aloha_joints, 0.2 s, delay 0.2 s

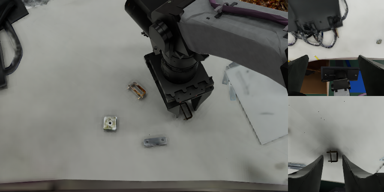R joints 38 112 72 -50 0 16, 236 -60 13, -1 0 -100, 38 -93 0, 33. L joints 12 86 110 -88 5 9, 270 305 306, 44 0 -90, 2 -100 1, 87. Camera 0 -2 703, 35 2 -94, 0 -100 -2
[0.205, 1.501, 1.920, -1.543, 0.090, 0.155, 1.00, 0.669, 1.955, 1.254, -0.878, -0.007, 0.281, 0.37]

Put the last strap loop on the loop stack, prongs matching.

[0.205, 1.501, 1.920, -1.543, 0.090, 0.155, 1.00, 0.672, 1.950, 1.254, -0.877, -0.006, 0.276, 0.00]
